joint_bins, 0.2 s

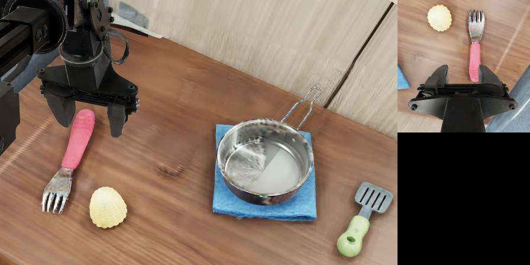R joints 20 24 -1 0 64 2, 355 133 58, 0 2 -100, -29 96 2, 45. Camera 35 -181 579, 54 31 -78, 50 -86 0

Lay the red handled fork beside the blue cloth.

132 129 129 128 125 130 234
